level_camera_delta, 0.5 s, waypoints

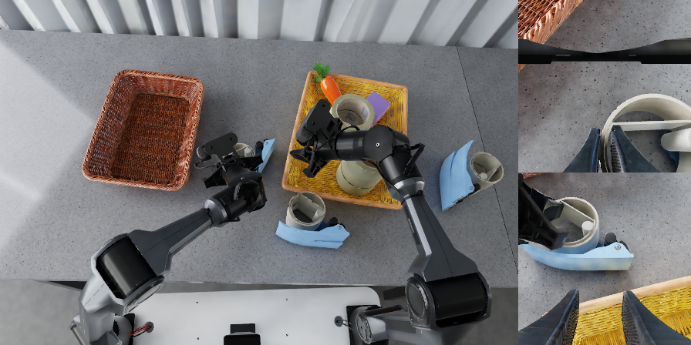R 118 709 372, -58 74 33, 48 -2 88, 30. L -50 812 380, -29 75 60, 89 -3 46, 9. Camera 868, 4 92 40, 100 -4 0

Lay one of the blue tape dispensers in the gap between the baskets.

R498500494498499501499 L498502499499500501491
